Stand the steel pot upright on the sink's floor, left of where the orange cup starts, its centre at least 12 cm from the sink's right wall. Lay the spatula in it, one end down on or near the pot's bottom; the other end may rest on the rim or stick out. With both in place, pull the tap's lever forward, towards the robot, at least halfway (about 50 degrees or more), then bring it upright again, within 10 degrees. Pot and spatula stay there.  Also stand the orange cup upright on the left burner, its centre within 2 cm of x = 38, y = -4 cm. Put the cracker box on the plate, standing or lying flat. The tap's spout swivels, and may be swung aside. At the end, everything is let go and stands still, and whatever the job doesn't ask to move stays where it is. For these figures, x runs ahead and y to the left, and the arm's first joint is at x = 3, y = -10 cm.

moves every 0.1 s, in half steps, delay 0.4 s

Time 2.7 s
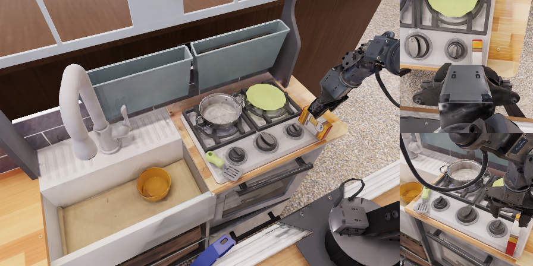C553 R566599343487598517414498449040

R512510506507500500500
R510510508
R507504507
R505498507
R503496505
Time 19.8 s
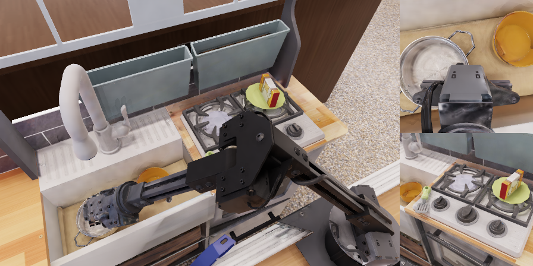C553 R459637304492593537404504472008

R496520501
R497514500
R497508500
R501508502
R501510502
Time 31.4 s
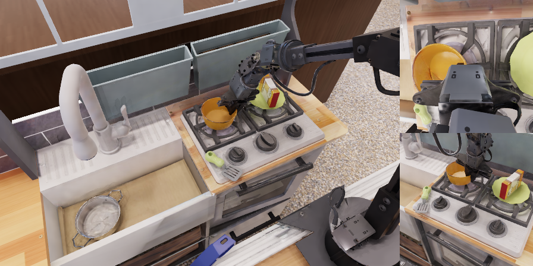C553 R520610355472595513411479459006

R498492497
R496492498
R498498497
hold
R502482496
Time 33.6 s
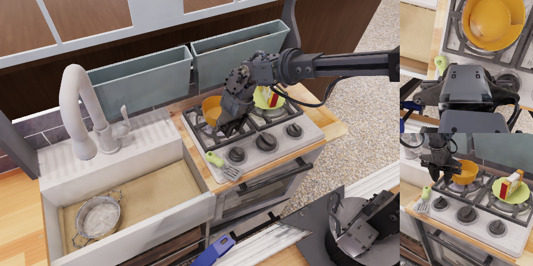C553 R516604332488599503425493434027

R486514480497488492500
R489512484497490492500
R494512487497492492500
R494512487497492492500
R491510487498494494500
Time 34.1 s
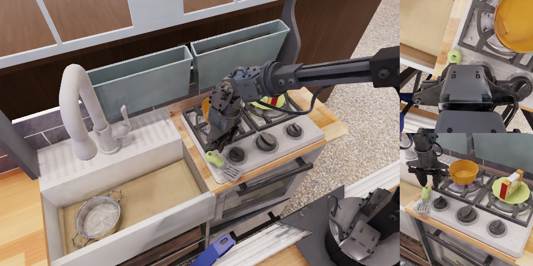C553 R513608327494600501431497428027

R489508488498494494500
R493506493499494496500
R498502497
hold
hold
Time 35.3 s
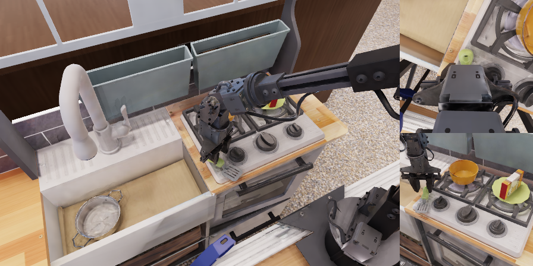C553 R511613323500600499437499422030

R503508500500502500468
R502504499500500500479
R502504499500500500479
R502504499500500500479
R499472498
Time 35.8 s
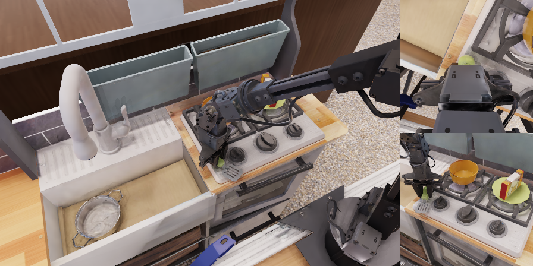C553 R510617324501600499437500422021

R496440498
R496452498
R492476503
R497494500
R497494500
R499496498
R499496498
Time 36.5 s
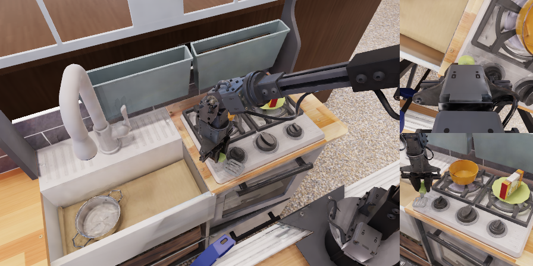C553 R511611323501600498437499423021

R500496500
hold
R479500498507514507490
R461504493512526514490
R450504491517526517490
R451506493517526517490
R448506492519524516490
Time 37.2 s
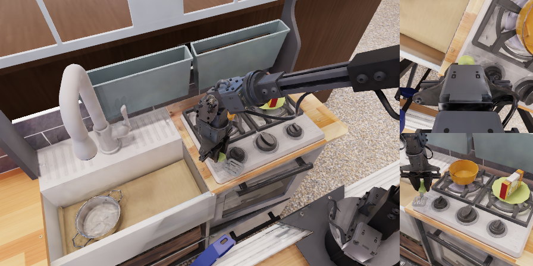C553 R510611323501600499432500426021

R450506491520526515490
R443506489519526513490
R442508487518526512490
R435512484520526511490
R430514481520526511490
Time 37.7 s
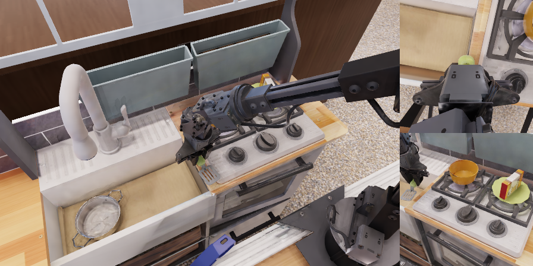C553 R499611322491598516417501445021

R428518477517524507490
R430520476515522504490
R447518481510516500490
R447518481507514500490
R440520481508518501490
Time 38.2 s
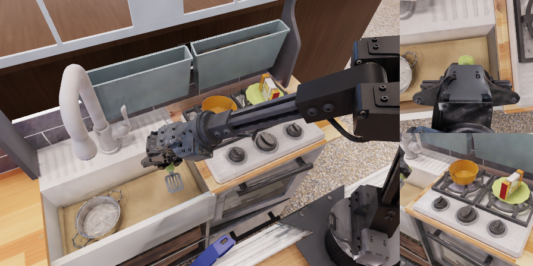C553 R482613319489591539404500472021

R432522477508520501490
R432526472507518500490
R431526475507518500490
R431528475507518500490
R459518483504510499490
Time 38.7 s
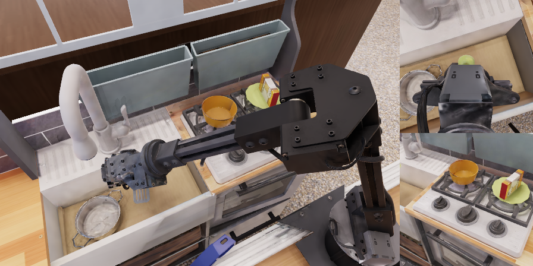C553 R467617314496587549401501490021

R464532486497508500490
R461544490492512499490
R457550491491512501490
R477540494494508499490
R492536499492504499490
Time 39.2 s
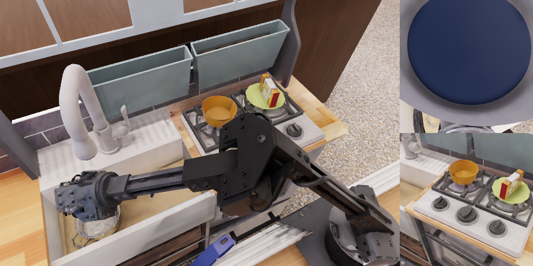C553 R453621310502584554400500502021

R500536503487500499490
R501532504487500499490
R501530504488500501490
R499526508490500502490
R499520508491500501490
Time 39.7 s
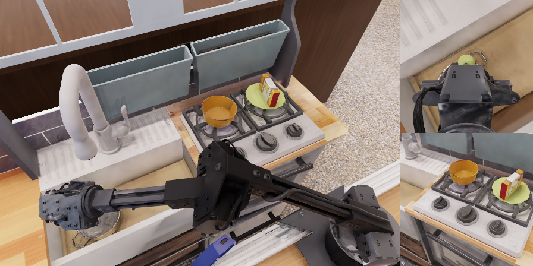C553 R448630308505587549400501509021

R499520506493500500490
R499520506494500502490
R498520504492500503490
R499514506494500502490
R499508506
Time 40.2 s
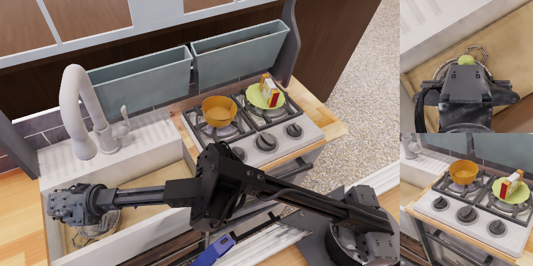C553 R448636308506591542400502509021

R499508506
R501508504
R500508503
R501508504
R501506502
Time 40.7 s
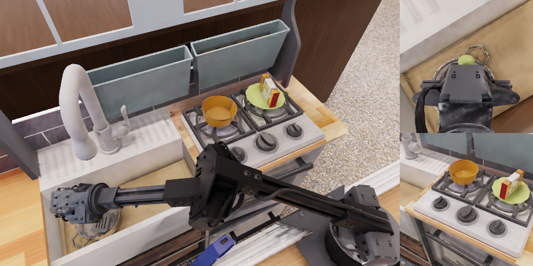C553 R448638308505592539400502509021

R501506502
hold
hold
R501502502499500498514
R500502500500500500511
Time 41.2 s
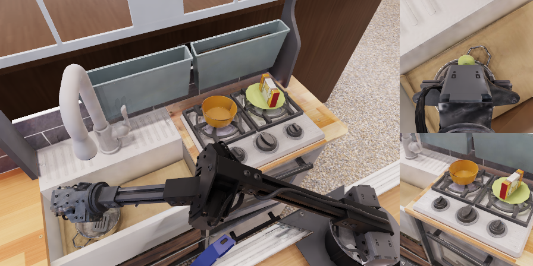C553 R447638309504592539400501509021

R502502499500500500509
R499494498
R497494500
R497494500
R498484494
R499470488
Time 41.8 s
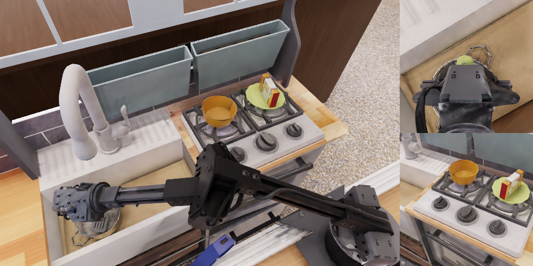C553 R448639309505592538400501509031

R499460484
R497454482
R518456487503494498500
R533458494506488498500
R547460508509482499500
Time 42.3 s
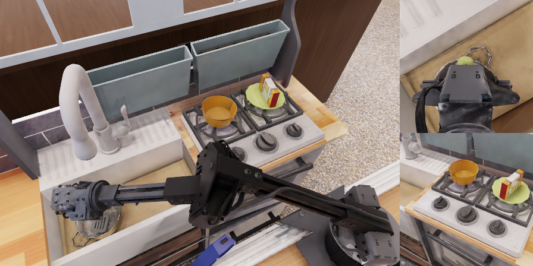C553 R447636309504592538400500509031

R557458521514478500500
R551466520513482501500
R550466523511482502500
R555464530514478502500
R548466527513482501500
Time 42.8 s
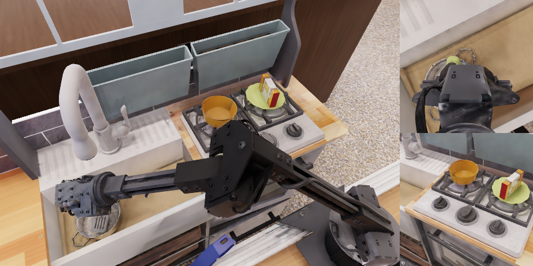C553 R456627309501590544400502498031

R540460533514482502500
R535454539518474505500
R528450544519470506500
R518448546517472507500
R506448547517472507500
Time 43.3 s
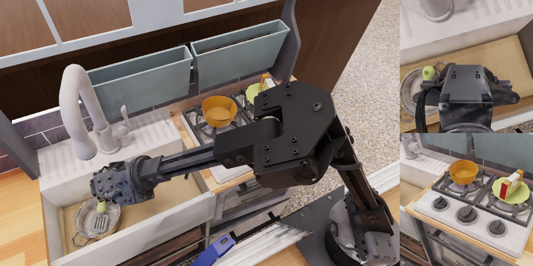C553 R467619315490584553402502480031

R499446547519470509500
R490446559517472510505
R482448569517472510505
R482466564512486506500
R484480548505496504500
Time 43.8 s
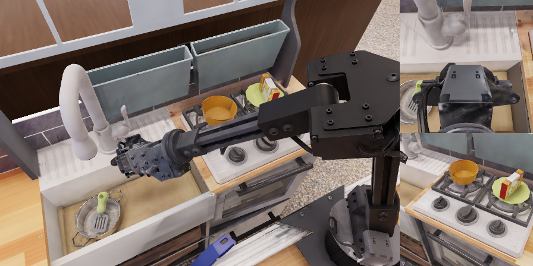C553 R469608325472575560410500457031

R483490531
R486500522
R488498521
R491496519
R490496514
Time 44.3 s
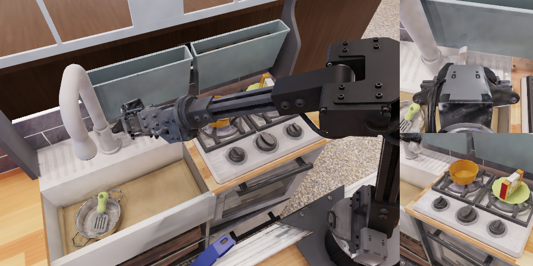C553 R466600339459568561418501443035

R491496516
R491498516
R492498513
R496498508
R497498502
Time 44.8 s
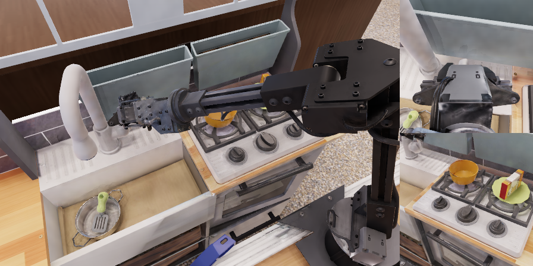C553 R464599343459568561418501443035

hold
hold
hold
hold
hold
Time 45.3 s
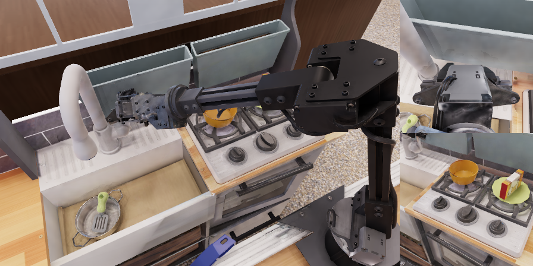C553 R462599344459568561418501443035

hold
R500500500500500500495
R500500500500498500495
R500500500500500500494
R501500502501500502494
R501500502500500500494
R500502500500500500494
R501502502502500499494
R500500500500500500494
R502500499500500500494
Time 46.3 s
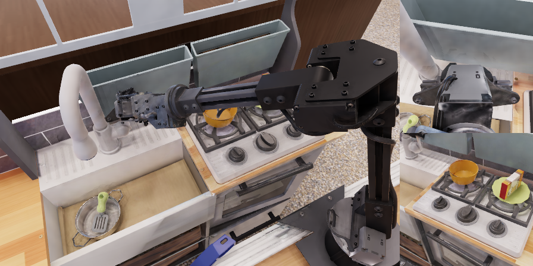C553 R462599344458568560418500443027

R503502500500500500494
R502500503500500500494
R502498503500502500494
R503498505500502500495
R502500503500500500495
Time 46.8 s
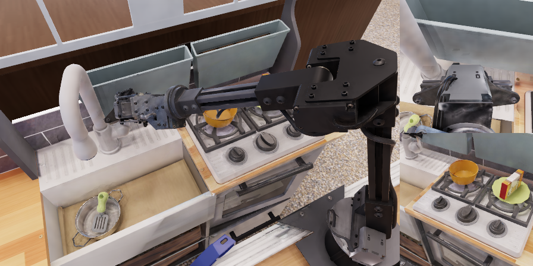C553 R462599344457568560419500442017

R501500502500500500495
R502500503500502500495
R506506481500500500507
R508512460
R514522454
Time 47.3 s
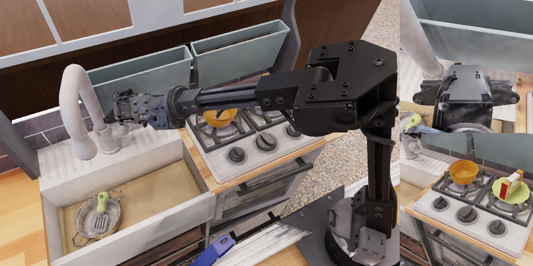C553 R461599344457568559419500441013

R518526449
R511520463499496496500
R507522468
R507524471
R510528469
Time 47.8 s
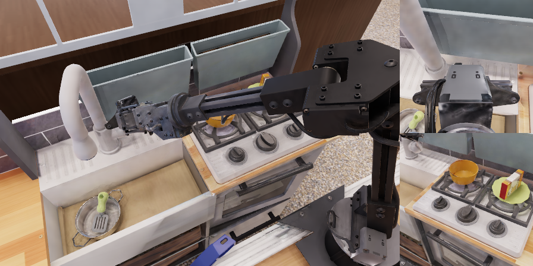C553 R463600340456566561418498443013

R508524473
R504522478
R503524480
R505528479
R507530478497498495500
